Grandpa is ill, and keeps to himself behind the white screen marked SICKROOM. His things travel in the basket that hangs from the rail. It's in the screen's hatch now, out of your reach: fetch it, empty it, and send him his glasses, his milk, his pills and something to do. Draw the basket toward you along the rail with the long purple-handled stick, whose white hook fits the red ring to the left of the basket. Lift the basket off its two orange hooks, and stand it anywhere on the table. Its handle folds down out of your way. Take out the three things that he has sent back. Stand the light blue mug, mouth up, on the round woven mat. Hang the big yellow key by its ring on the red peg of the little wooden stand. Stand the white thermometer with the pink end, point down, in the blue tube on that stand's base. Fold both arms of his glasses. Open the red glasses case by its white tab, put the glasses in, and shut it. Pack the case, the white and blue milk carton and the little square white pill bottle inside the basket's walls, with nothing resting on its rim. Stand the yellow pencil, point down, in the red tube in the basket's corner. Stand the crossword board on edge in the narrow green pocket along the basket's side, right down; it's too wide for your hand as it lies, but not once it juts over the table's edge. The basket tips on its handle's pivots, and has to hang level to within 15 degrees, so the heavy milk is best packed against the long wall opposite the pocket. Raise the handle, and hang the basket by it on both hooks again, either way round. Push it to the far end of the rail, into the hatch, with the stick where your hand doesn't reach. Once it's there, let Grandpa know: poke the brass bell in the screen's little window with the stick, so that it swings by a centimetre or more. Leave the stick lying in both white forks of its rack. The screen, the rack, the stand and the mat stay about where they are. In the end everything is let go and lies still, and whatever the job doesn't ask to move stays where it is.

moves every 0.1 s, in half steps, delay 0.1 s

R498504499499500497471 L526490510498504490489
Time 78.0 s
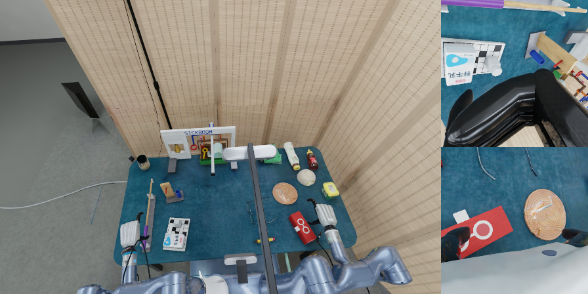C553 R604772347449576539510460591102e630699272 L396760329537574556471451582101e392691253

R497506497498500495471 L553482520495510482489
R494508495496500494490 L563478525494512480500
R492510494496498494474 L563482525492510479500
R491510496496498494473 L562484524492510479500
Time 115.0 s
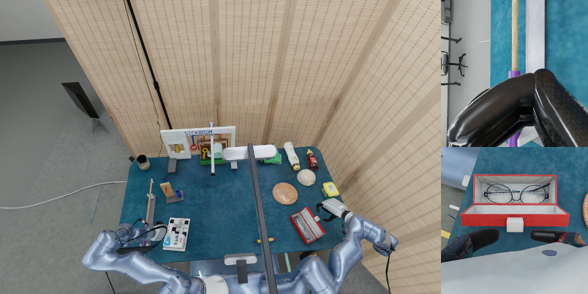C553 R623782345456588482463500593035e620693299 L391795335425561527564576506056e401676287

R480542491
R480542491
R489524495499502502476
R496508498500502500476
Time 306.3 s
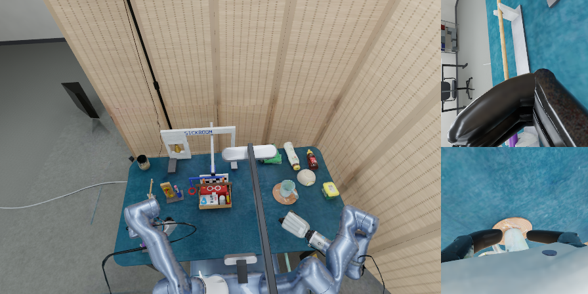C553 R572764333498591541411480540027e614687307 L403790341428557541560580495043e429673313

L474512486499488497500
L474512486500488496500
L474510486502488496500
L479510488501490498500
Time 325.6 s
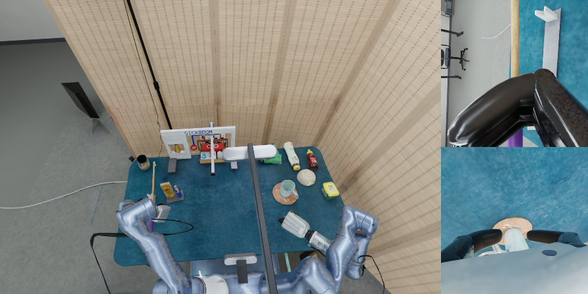C553 R572764333498591541411480540028e614687307 L396770346425562522565575511018e430658306

L464554477501504498490
L471548478500502500490
L473550481500502500490
L476550485499504502490
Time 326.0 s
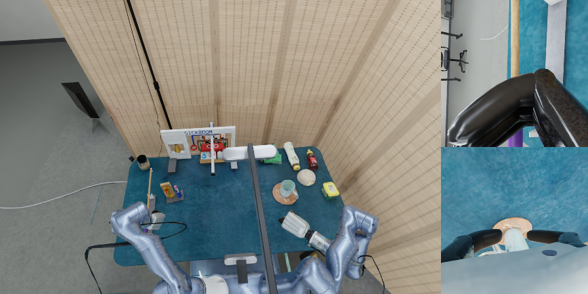C553 R572764333498591541411480540028e614687307 L390779342425561525565575509018e423666306

L479546484
L490526493
L494522495498500499490
L493524497
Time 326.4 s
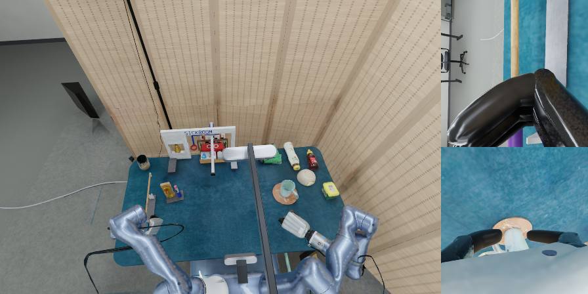C553 R572764333498591541411480540028e614687307 L386787339425561525564576507018e418673307

L492524494
L495518496500502500490
L496514498
L496514498
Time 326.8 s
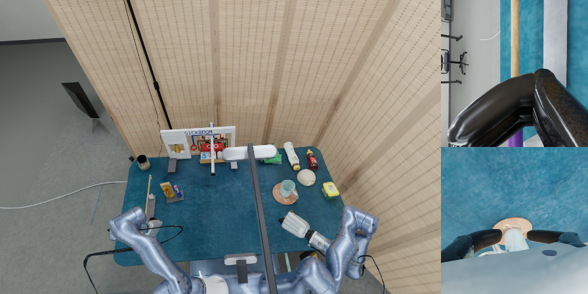C553 R572764333498591541411480540028e614687307 L384791338425561525564577506018e417677307

L496512498
L498512499500502500490
L497512501
L500508500
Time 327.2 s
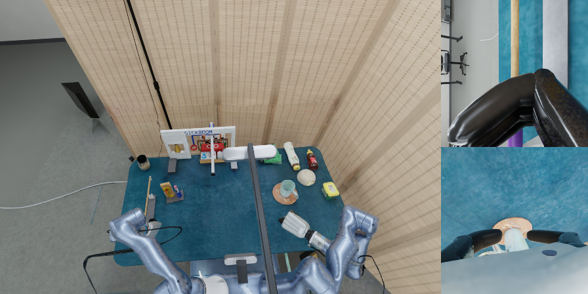C553 R572764333498591541411480540028e614687307 L383793337425561526564577505018e416679307

L502502501
L503500503
L503500503
L503500503
hold
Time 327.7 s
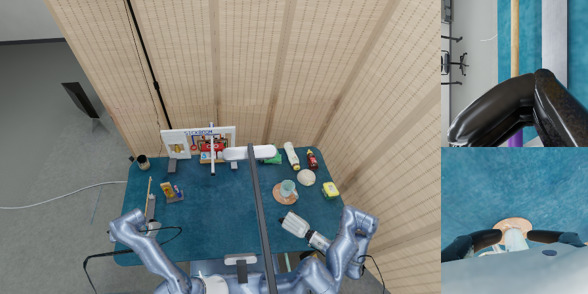C553 R572764333498591541411480540028e614687307 L382794337425561526564577505018e416680307

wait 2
L502514501
L500524500
L499520497
L498516499
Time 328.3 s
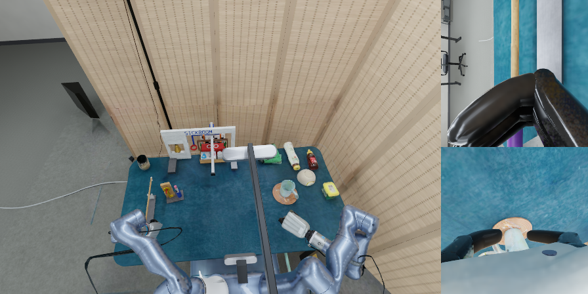C553 R572764333498591541411480540028e614687307 L383797337425561526564576505018e415683307

L499514502
L500516500
L498508499
L498510499
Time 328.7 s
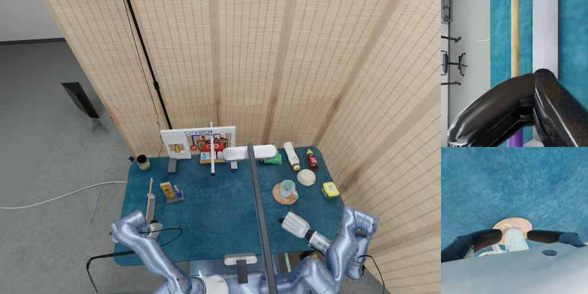C553 R572764333498591541411480540028e614687307 L383800337425561526564576505018e415685307

L498512499
L499514497
L498508499499498502514
L500502500499498502510
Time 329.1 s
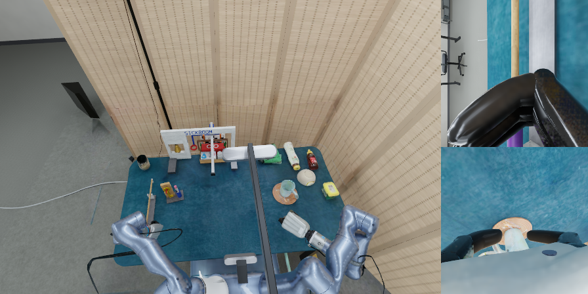C553 R572764333498591541411480540028e614687307 L383802337425561526564577506018e414687307

L498500499500500500505
hold
hold
hold
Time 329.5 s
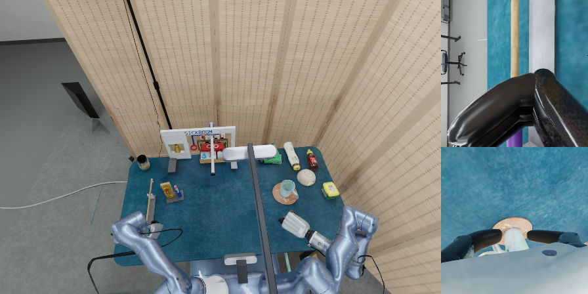C553 R572764333498591541411480540028e614687307 L383802338425561526564576506018e414687307

L501500498497500501524
L498500499497500501524
L500500500500500500513
L501500498500500500505
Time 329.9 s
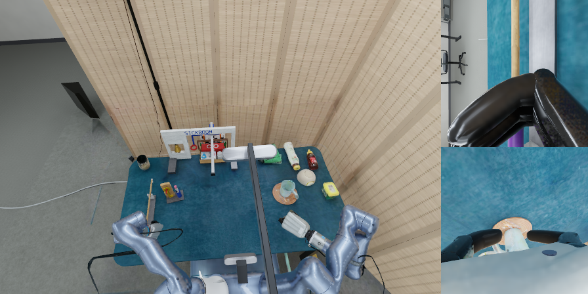C553 R572764333498591541411480540028e614687307 L383802338425561526564577505037e415687307

hold
hold
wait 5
L523480493
L546462486
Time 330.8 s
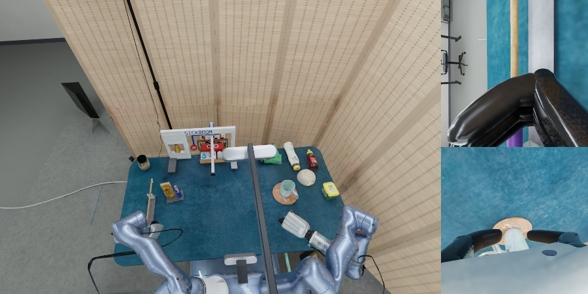C553 R572764333498591541411480540028e614687307 L384801336425561525564577505038e415683307

L550440483
L541426477
L530414472
L524408467
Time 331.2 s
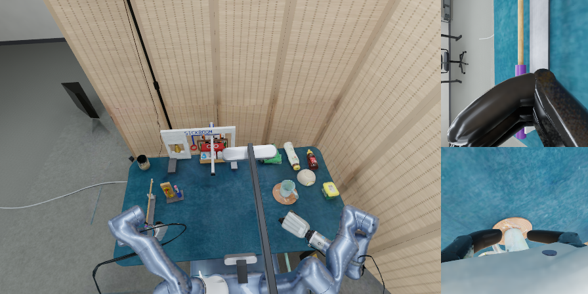C553 R572764333498591541411480540028e614687307 L394787331425561525564576505038e420667304

L521406468
L523406469
L515444483
L503484497
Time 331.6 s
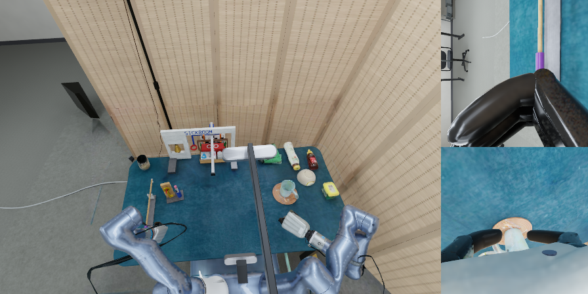C553 R572764333498591541411480540028e614687307 L398770325425561525564577506038e424653297

hold
hold
hold
hold
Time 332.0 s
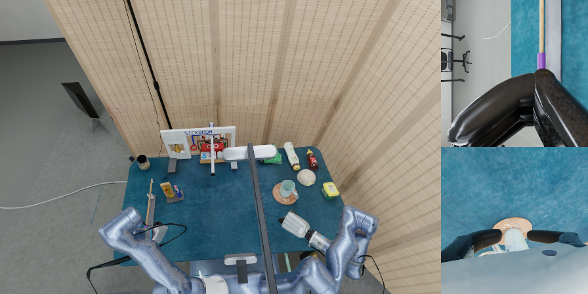C553 R572764333498591541411480540028e614687307 L398770325425561525564577505038e425651296

hold
hold
hold
hold
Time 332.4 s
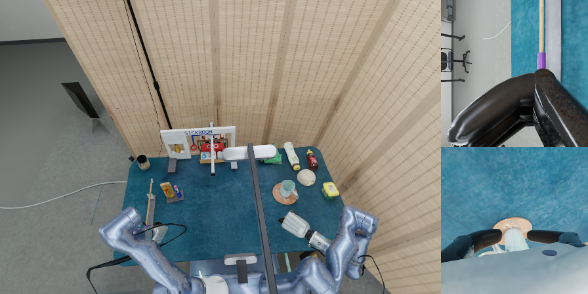C553 R572764333498591541411480540028e614687307 L398770325425561525564577505038e425651296

hold
hold
hold
hold
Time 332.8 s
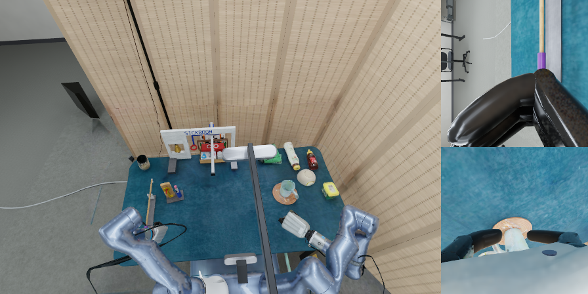C553 R572764333498591541411480540028e614687307 L398770325425561525564577505038e425651296

done
